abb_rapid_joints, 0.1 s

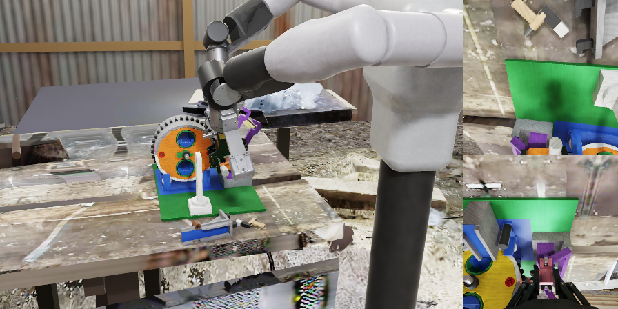R joints 109 47 -126 -90 -129 -13 -57, 428 -128 103, -6 48 -87, -99 -13 -1, 17. L joints -97 30 115 -83 110 -34 42, 424 17 76, -9 -51 -85, 97 14 -18, 46. Camera 489 1137 531, -6 -93 -36, -100 6 0
T_ROB_R: MoveAbsJ [108.7,47.1,-125.8,-89.8,-129.2,-13.3,-56.6], vmax, fine, tool0;
T_ROB_R: g_MoveTo 17.1;
T_ROB_L: MoveAbsJ [-97.2,30.3,115.3,-83.0,109.8,-34.4,42.4], vmax, fine, tool0;
T_ROB_L: g_MoveTo 46.3;

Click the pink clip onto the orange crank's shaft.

T_ROB_R: MoveAbsJ [108.9,46.5,-127.0,-89.6,-128.8,-12.7,-55.9], vmax, fine, tool0;
T_ROB_R: g_MoveTo 0.0;
T_ROB_L: g_MoveTo 0.1;
